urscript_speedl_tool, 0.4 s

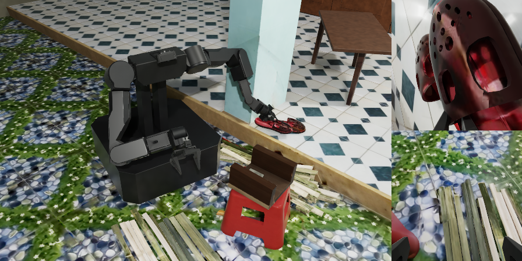R -26 1009 1177, 31 57 -76, -92 0 -39, 82. L 495 1196 1866, 78 63 3, -60 76 -25, 11. Base. Camera 1412, 0 56 83, 100 0 0

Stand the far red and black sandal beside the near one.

speedl(in_tool([0.000, 0.000, 0.000, 0.00, 0.00, 0.00]), a=5) # right
rq_move(42) # right
speedl(in_tool([-0.009, 0.000, -0.001, 0.00, -0.02, -0.01]), a=5) # left
rq_move(255) # left
set_base([0.000, 0.000, 0.000])
